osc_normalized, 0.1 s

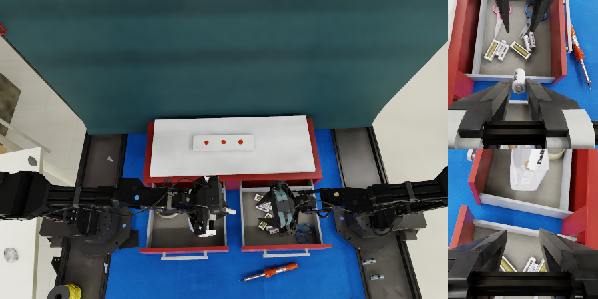R 1 -76 204, 0 74 -68, 97 15 17, 35. L 0 26 246, 1 -73 -68, -100 -4 3, 13. Camera -158 30 1012, 41 0 -91, -2 -100 0

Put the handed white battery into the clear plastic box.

[0.004, -0.022, -0.044, -0.088, -0.050, 0.064, -0.11, 0.004, 0.040, -0.025, 0.106, 0.016, 0.007, 0.79]
